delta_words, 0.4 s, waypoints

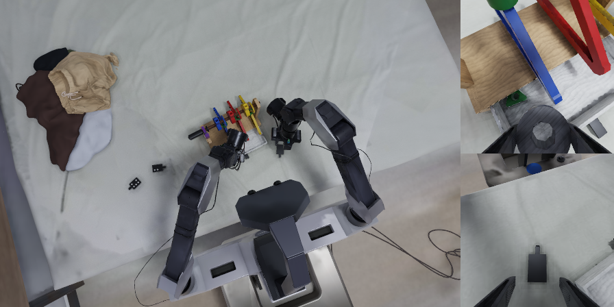R 212 1232 225, -3 95 -31, -100 0 8, 47. L 0 1244 186, 2 98 21, 100 -1 -5, 49. Camera 1302, 0 99 15, 100 0 0

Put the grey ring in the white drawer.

R right 0 tipaway 0 open 2 L left 4 down 32 away 3 tipnear 1 ccw 1 close 42
